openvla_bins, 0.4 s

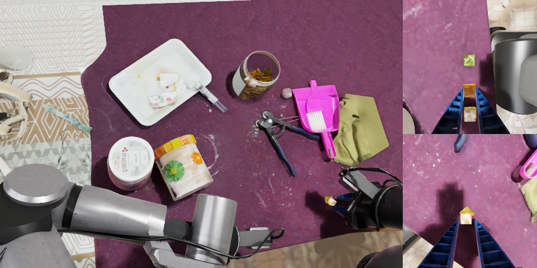R 345 174 896, -36 11 92, 63 -70 33, 26. L 30 244 820, 9 29 95, 7 95 -29, 18. Camera 859, 17 -30 -94

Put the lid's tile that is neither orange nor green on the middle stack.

128 129 133 128 128 128 51 127 129 130 128 128 129 79
